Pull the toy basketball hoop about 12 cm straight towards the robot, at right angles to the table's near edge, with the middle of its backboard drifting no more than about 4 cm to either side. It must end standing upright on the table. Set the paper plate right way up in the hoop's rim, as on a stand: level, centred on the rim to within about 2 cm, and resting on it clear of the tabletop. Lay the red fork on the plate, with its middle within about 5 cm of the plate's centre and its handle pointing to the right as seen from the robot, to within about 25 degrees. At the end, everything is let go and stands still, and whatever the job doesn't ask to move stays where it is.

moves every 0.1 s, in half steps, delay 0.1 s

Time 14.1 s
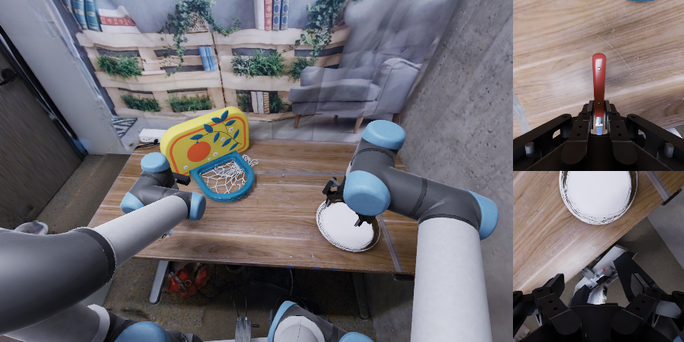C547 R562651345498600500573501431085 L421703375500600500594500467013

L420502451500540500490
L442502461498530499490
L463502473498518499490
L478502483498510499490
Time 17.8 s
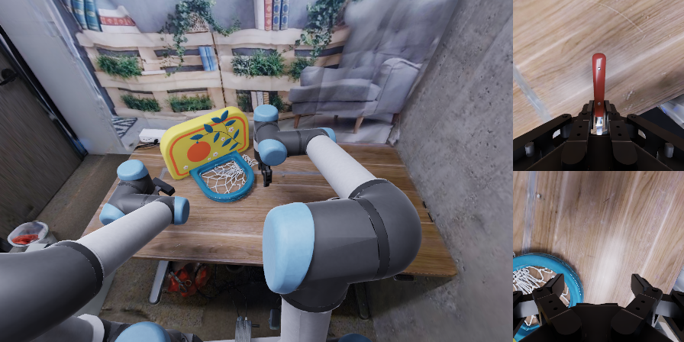C547 R504682406500600499521499402085 L409704368500600500586500448013

R296634534501534498500
R312626521503530499500
R338612512502526501500
R369592506502520501500
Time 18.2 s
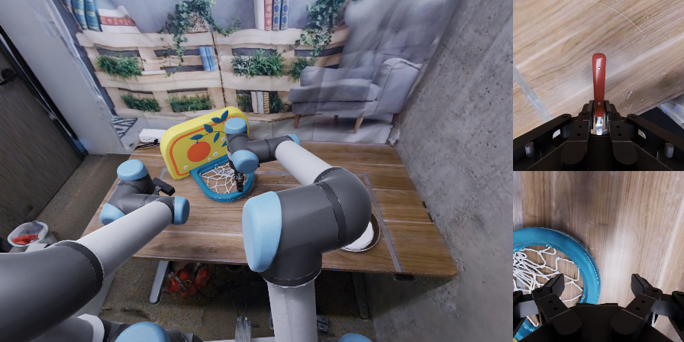C547 R480698411500600499507499400085 L409704368500600500586500448013

R402568502502514501500
R437544501500510500500
R463526502
R479512503
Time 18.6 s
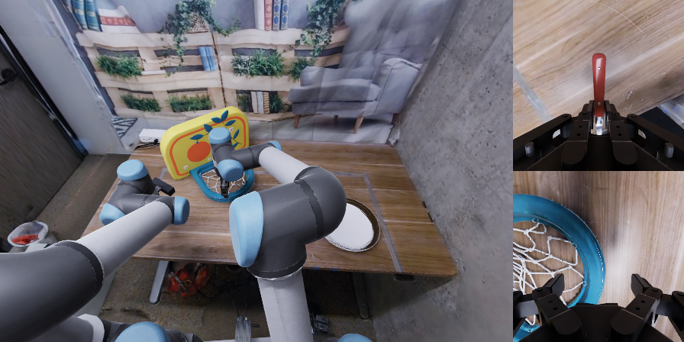C547 R467707411500600499500499400085 L409704368500600500586500448013

R489506502
R493502503
R496502502
hold
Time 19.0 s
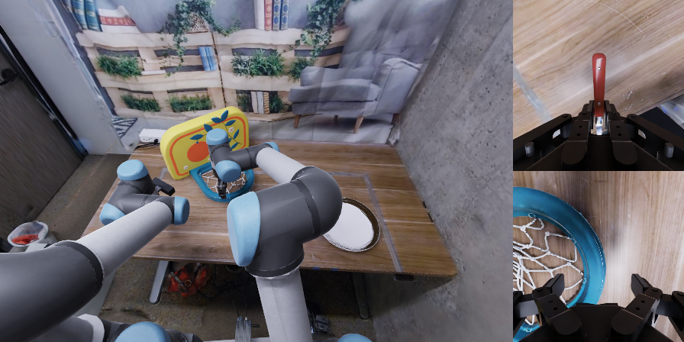C547 R465708411500600499499499400085 L409704368500600500586500448013

hold
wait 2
R496508502500502500494
R489518505500504500494
R489522505500504500494
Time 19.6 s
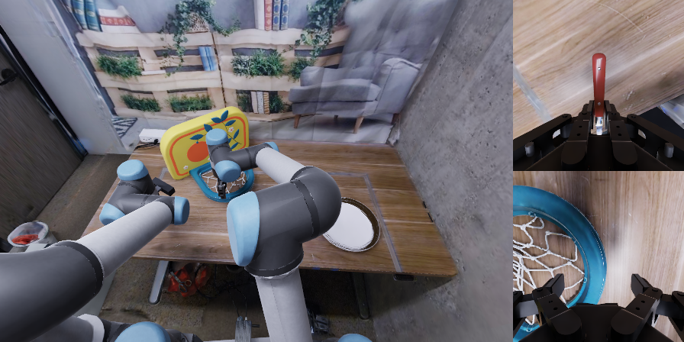C547 R465708411500600499499499400085 L409704368500600500586500448013

R487528505500506500485
R487530505500506500490
R487532505500506500491
R488532504500506500491
